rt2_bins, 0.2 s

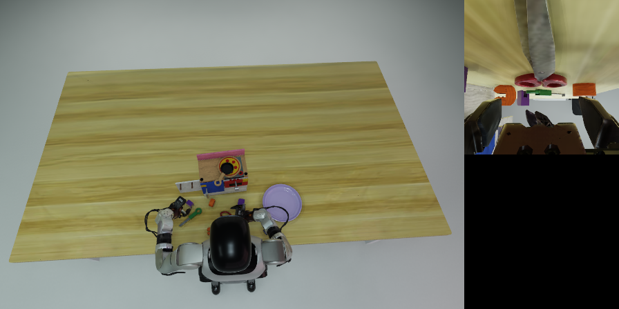R 207 -3 34, 13 86 -50, -99 15 0, 80. L 263 218 63, 51 -40 -76, 61 79 0, 53. Camera -110 -7 1299, 46 -1 -89, -4 -100 -1

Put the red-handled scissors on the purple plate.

0 128 127 128 128 128 128 0 128 128 128 127 128 128 87
